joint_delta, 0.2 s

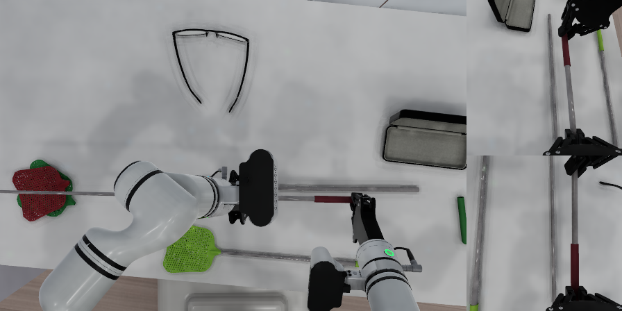R joints 24 94 -129 -114 -160 -86 152, 333 -207 91, 41 -3 -91, 91 -2 41, 12. L joints -71 -110 121 39 99 73 -126, 339 -15 89, -15 -34 -93, -99 1 15, 9. Camera 454 -5 860, -5 2 -100, 1 -100 -2

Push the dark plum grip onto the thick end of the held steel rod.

R517503488505501495514493 L500500500500500500500491
